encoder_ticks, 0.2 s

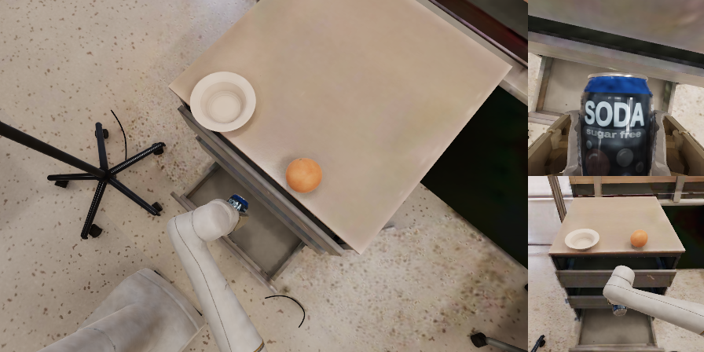R joints -33 59 99 92 -77 88 55, 544 -29 -221, 35 -2 -93, 14 -99 8, 66. Camera 517 -170 711, 17 15 -97, 65 -76 0
1669,2717,3175,3090,1172,3054,2674,66

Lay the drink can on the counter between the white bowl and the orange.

1668,2628,3175,3059,1237,3059,2647,25
